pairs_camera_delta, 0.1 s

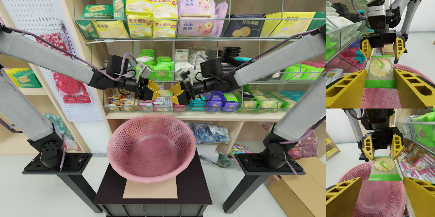R 42 -61 509, -96 23 13, -1 -51 86, 82. L -27 -75 505, 96 21 18, 4 54 -84, 53. Camera 428, 0 -83 -55

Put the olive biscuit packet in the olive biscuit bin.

R: position x=-16 y=-10 z=+1 rotation rx=+1.0 ry=+0.1 rz=+1.8 grip=+1 | L: grip=-3
